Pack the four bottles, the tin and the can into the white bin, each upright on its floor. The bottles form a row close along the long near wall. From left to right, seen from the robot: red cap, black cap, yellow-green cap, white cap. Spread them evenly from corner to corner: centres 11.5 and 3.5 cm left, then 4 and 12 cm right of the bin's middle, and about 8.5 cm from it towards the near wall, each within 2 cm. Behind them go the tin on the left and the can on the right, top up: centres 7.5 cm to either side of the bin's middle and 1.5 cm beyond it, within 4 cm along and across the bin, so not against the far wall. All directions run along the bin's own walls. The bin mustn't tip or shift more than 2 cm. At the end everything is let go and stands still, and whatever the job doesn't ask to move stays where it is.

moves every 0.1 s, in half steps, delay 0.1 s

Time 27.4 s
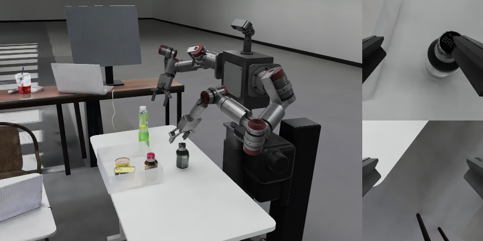C520 R459676808469595492416476549082e480631864 L499671648466577553585501553067e573622561

L550510510501508498500
L522506504
L506502500
hold
hold
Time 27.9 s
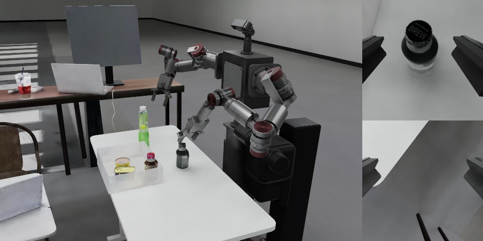C520 R459676808469595492416476549082e480631864 L505672650468577555587501550067e577624560

L495514509502498501500
L487528517
L483542530
L479552539
L483542534500500500489
L491530524500500500489
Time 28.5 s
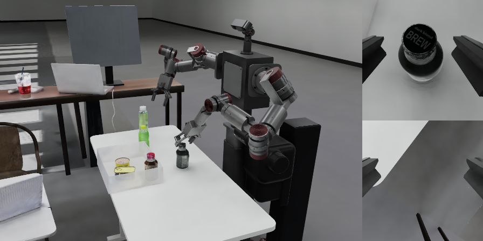C520 R459676808469595492416476549082e480631864 L501682656467577555587501550064e575628563

L495514513500500500460
L499506504500500500460
L500500500500500500460
L500500500500500500462
L500500500500500500462
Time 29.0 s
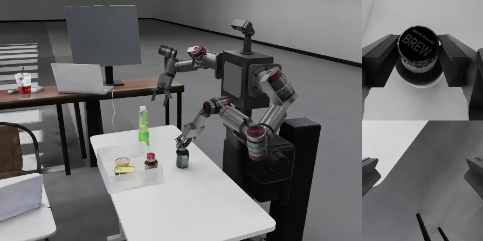C520 R459676808469595492416476549082e480631864 L500683658467576555587501550038e573629565

L500500500500500500462
L498486499
L496472499
L483448494500498500490
L470428489
L443414481502494501490
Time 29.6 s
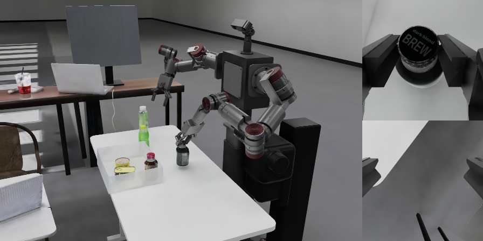C520 R459676808469595492416476549082e480631864 L499677657468578554586500551038e570626565

L424408474502490501490
L409412471501488503490
L403422469499488502490
L395446466499486502490
L393464467501484503490
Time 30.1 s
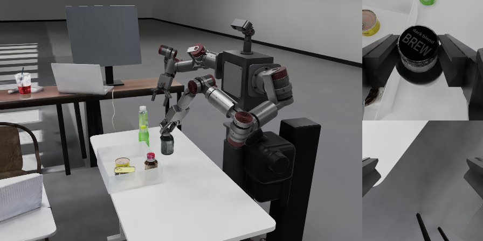C520 R459676808469595492416476549082e480631864 L477658648462577551580500560038e558616570

L404486471502486501490
L412500472500490500490
L438502484500494500490
L460500492
L484500498
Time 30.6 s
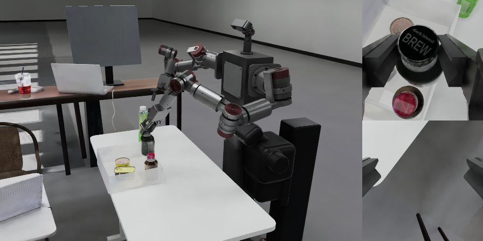C520 R459676808469595492416476549082e480631864 L455657640457577547574501567038e550611578

L495498502
hold
hold
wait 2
L501514503
L502530507
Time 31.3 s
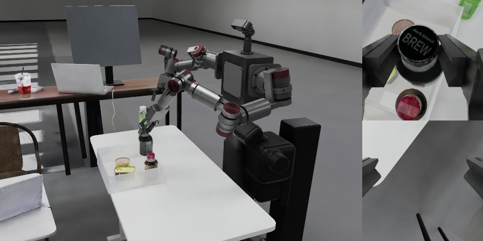C520 R459676808469595492416476549082e480631864 L454657640457577547574500567038e549611579

L504558506
L501576503
L502586501
L503586499
L504568500
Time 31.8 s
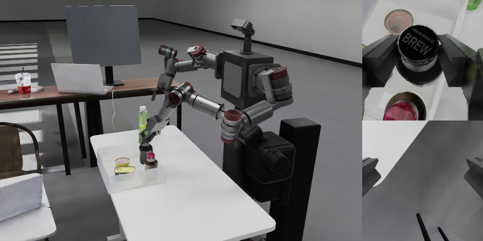C520 R459676808469595492416476549082e480631864 L454674642457577547575501567038e551619579

L504552501
L502536501
L502528501
L500514500500498500519
L500506500500498500519
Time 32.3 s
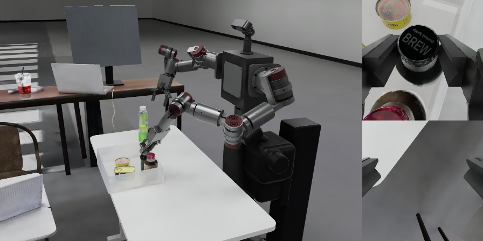C520 R459676808469595492416476549082e480631864 L454682642457577547574500567039e553624580

L501504498500500500516
hold
hold
hold
L503488499
L503474497
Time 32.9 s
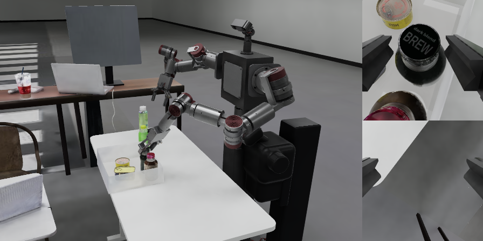C520 R459676808469595492416476549082e480631864 L455683642457577547574500567054e553624580

L504452501
L504434506499498502500
L500430540501496503500
L497434573501496503500
L494446602502496505500
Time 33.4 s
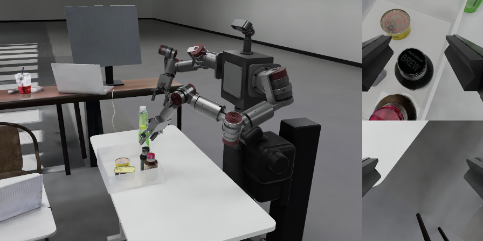C520 R459676808469595492416476549082e480631864 L455669647455576547572499570054e551620580

L492458614502494507500
L494476621502494507500
L494486626502496505500
L494502626502496505500
L494514628502496505500
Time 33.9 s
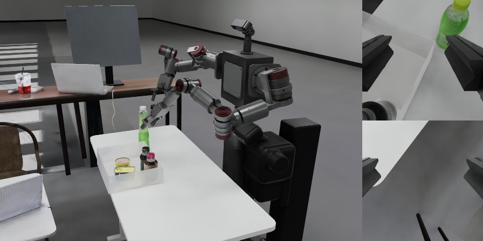C520 R459676808469595492416476549082e480631864 L454662676449573546567500575054e543619594

L495520611500498504500
L498522597501498503500
L499516568
L502510548
L501504522
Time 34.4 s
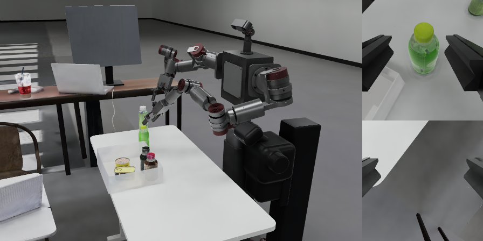C520 R459676808469595492416476549082e480631864 L452666699446571545564501576054e538621610

L501500509
hold
hold
L490512505
L481524512
L474536525
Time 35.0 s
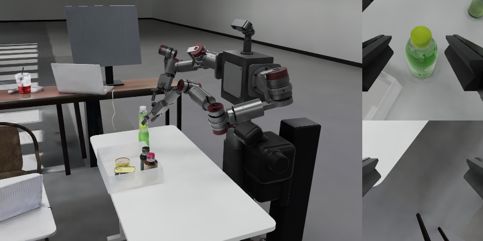C520 R459676808469595492416476549082e480631864 L450669702446571545564501577054e538621614

L467546533499500502500
L475538527499500502493
L484526520500500500493
L493512512503500499460
L500504506502500501460
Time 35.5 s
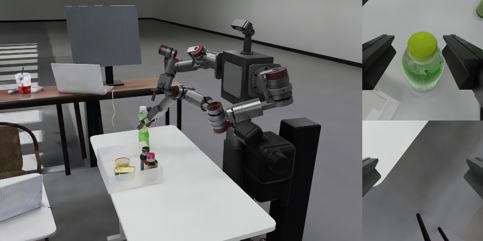C520 R459676808469595492416476549082e480631864 L444677707445571545564501577038e538622621

L500502500500502500462
L500502500498502499471e497490497
L500500500500498500472
L498498499500498500472
hold
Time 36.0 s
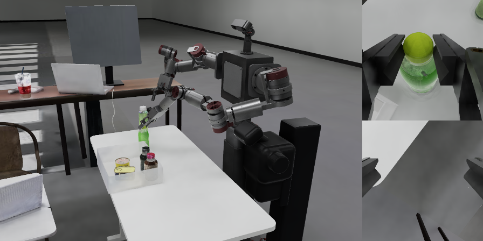C520 R459676808469595492416476549082e480631864 L444676708445570545564501577029e538622622

hold
hold
hold
hold
L500486500
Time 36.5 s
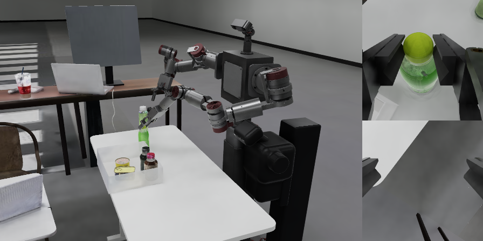C520 R459676808469595492416476549082e480631864 L444676708445570545564501577029e537621622

L498472499
L496442500
L492418499
L488398485
L488390474502498501490
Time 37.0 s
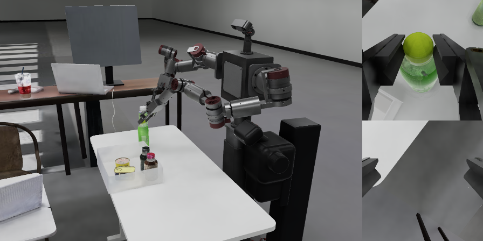C520 R459676808469595492416476549082e480631864 L444666706446572544564501577029e536615621

L488408451502496501490
L491430433
L495458402499496502490
L498474384
L505494372
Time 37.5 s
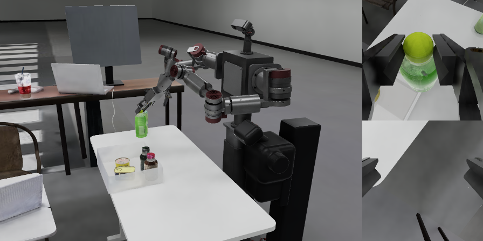C520 R459676808469595492416476549082e480631864 L443647687444571543562501578029e536608607

L512504370
L517512385
L516514397
L513512430
L509508452
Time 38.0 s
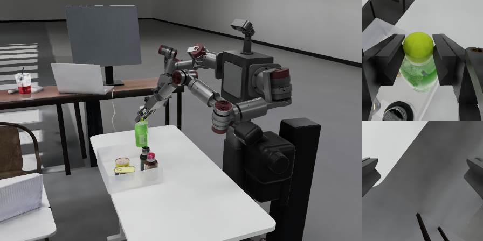C520 R459676808469595492416476549082e480631864 L446650662444571543562501579028e542612589

L504504478
L499500491
hold
hold
L499514502
L499530502
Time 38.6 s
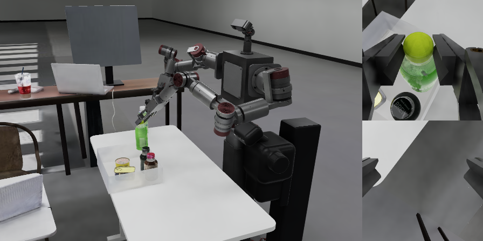C520 R459676808469595492416476549082e480631864 L447651658444571543562501579028e545614586

L503556499
L503574497
L503584497
L503584499
L503566499
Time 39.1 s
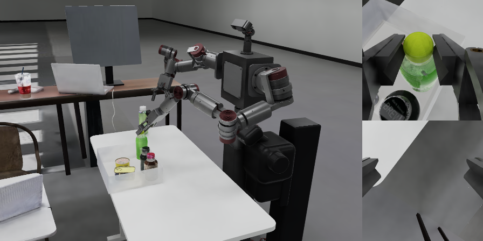C520 R459676808469595492416476549082e480631864 L448666658444571543562501579028e548621585

L503548499
L500532500
L502526501
L502514501500500500520
L500506500500500500520
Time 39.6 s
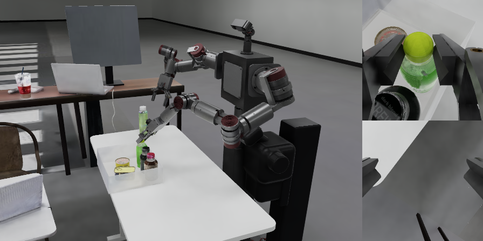C520 R459676808469595492416476549082e480631864 L447676657444571543561501579029e550626585

L500502500500500500518
L500502500500500500505
hold
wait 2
R493496489496498500500 L509490493
R489490479491498501500 L517478487
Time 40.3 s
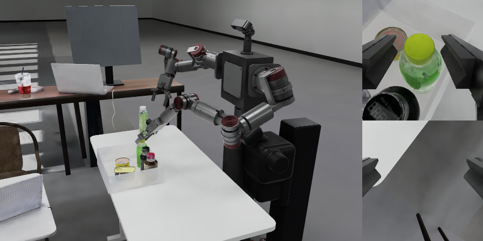C520 R459675807469594490416477548082e482630866 L448676658444571543562501578046e552626583

R478480462478496502500 L533458467
R471474447466492505500e555456588 L546442451
R470474448455492507500e618406643 L556434423
R469474452448494509500 L560432405
R467478450438496511490e668580541 L560434394
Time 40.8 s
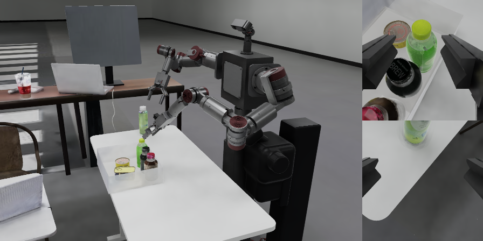C520 R453668793466586462413486547082e497629878 L461662644445571544562500578046e560622572

R459476444429500514490e687642490 L561438392
R456484463431508513489e678644463 L560438390
R473500475447512504494 L559440392
R484494469466506505500 L555444403
R486492474480504503500 L550448412
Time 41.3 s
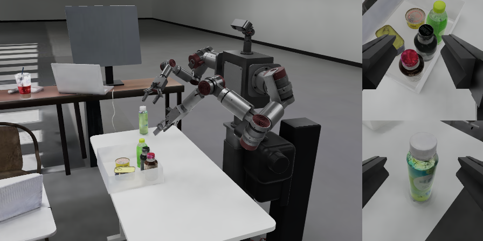C520 R444663781457554427413498550069e525648876 L477647618445571543562501578046e575616558

R493496485490500503500 L534464436
R498498495 L521476459
L511488483e505502498
L503496492
hold
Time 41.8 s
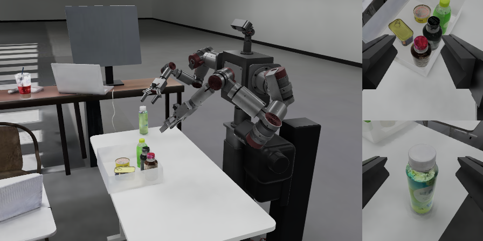C520 R443662780456550425413498550069e528652872 L482640609444571543562501579046e582613553

hold
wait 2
R493510489
R487520476
R480528461
R473532452
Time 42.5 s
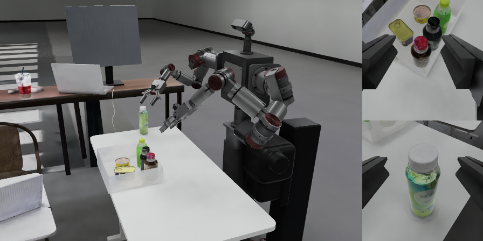C520 R441665776457550425413499550069e527653871 L482640609444571543562501579046e582613554

R477524459500502500489
R483514470500502500489
R491506484500500500460
R496502494500500500460
R498500499500500500460
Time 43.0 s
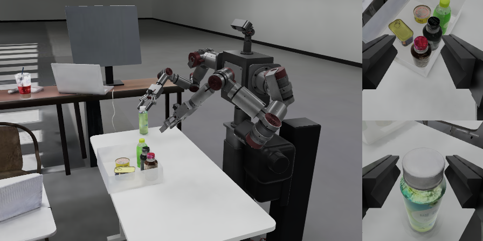C520 R437670769456550426414499550039e522657865 L482640609444571543562501579047e582613554

R500500500500500500462
R502500501500500500462
R500500500500500500462
R501486498
R500472494500498500490
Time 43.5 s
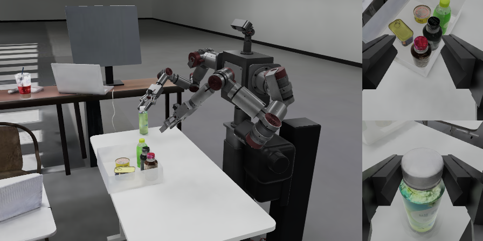C520 R437670769456551426414500551039e519657864 L482640609444571543562501579047e582613554

R499448474
R499430455
R498424425
R498426401
R498430384500498506490
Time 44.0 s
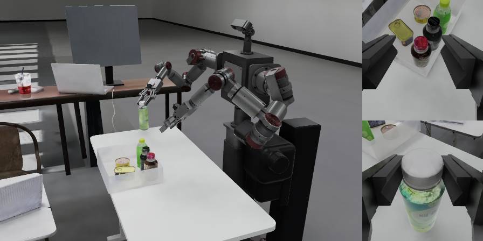C520 R438657757457552426414502551038e505655858 L482640609444571543562501579047e582613554

R496436377497498508490
R500444372498498506490
R503452371
R504458367497496503490
R508464367
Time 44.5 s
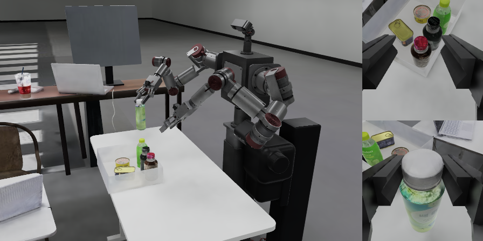C520 R438645723457550425413499550038e484653825 L482640609444571543562501579047e582613554

R510476367
R511480366499496502490
R511488366
R511494366500496500490
R513496379498494499490
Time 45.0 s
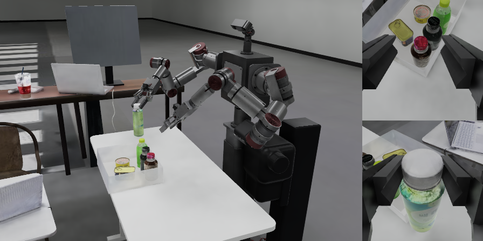C520 R438643693458551425413500549038e482648800 L482640609444571543562501579047e582613554

R511494393
R511498425
R510496450
R505498476e520500473
R503498492e516504485
